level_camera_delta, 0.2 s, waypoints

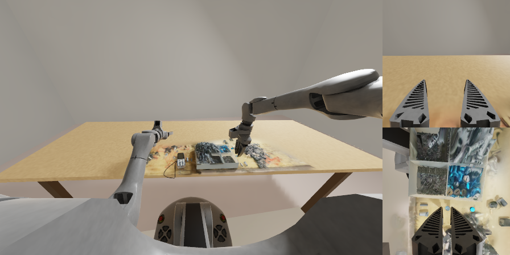R 337 526 580, 0 100 0, -12 0 99, 24. L -213 461 751, 0 45 89, 100 -1 1, 119. Base. Camera 554, 0 48 88, 100 -1 0

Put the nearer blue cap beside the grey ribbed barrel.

R500499502500500500499 L500500500500500500500 B500500500
